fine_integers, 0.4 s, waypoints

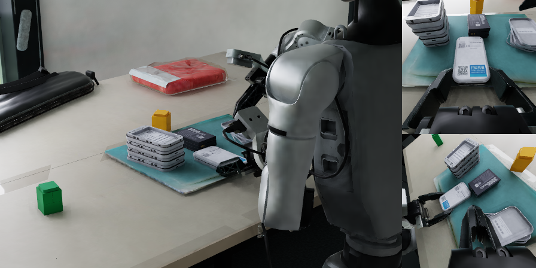R 333 -55 73, 14 72 -68, 86 -43 -28, 0. L 258 22 12, 87 4 -50, 4 -100 0, 63. Camera -626 849 550, 71 -60 -37, -65 -76 0
33307,-5509,7277,-21292,-11585,-6660,0,25812,2185,1161,-27001,-551,-15625,6314

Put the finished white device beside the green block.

33302,-5522,7272,-21287,-11584,-6653,0,25817,2114,1158,-27038,-484,-15669,4900
